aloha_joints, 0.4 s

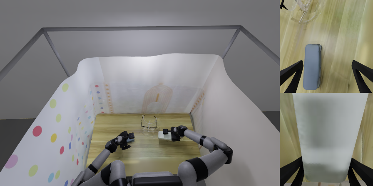R joints -55 60 -77 -103 6 36 -48, 388 -244 130, -1 5 -100, 99 -11 -1, 68. L joints 18 66 0 -149 -1 40 -57, 352 144 155, 19 -50 -85, -97 -22 -9, 89. Camera -49 69 1277, 64 -2 -77, -3 -100 1
[0.317, 1.153, 0.007, -2.599, -0.022, 0.700, -1.002, 0.99, -0.960, 1.043, -1.346, -1.803, 0.105, 0.634, -0.833, 0.75]

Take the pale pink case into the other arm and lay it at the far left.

[0.300, 1.077, 0.162, -2.598, 0.339, 0.623, -1.048, 1.00, -1.112, 0.953, -1.429, -2.015, 0.052, 0.763, -0.915, 0.30]
